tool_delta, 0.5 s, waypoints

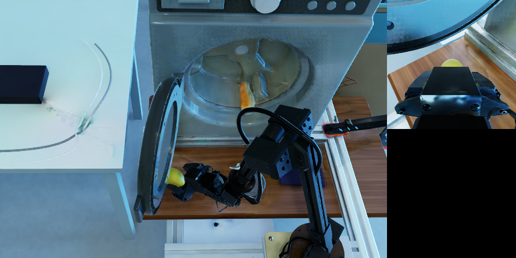R 0 782 389, -65 59 48, 57 -5 82, 51. Camera 819, 3 83 56, 100 -4 0

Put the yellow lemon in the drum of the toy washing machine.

R504500524499500501500
